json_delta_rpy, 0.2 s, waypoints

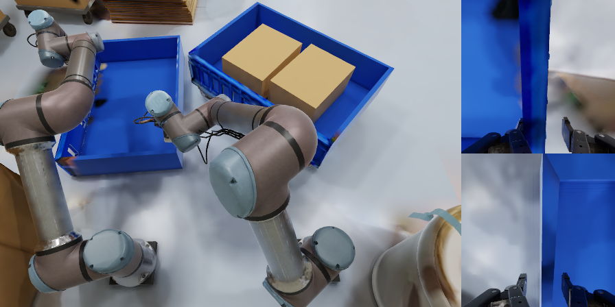R 497 182 102, 39 2 -92, -5 100 0, 48. L 860 652 104, 31 2 -95, -6 100 0, 48. Camera -150 -43 1012, 49 1 -87, -1 -100 -2

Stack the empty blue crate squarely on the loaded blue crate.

{"right": {"position": {"x": -0.6, "y": -1.6, "z": -2.3}, "rotation": {"roll": 0.0, "pitch": 0.1, "yaw": -0.6}, "grip": 0.09}, "left": {"position": {"x": -0.6, "y": 0.1, "z": -6.1}, "rotation": {"roll": 0.0, "pitch": 0.3, "yaw": 0.0}, "grip": 0.09}}
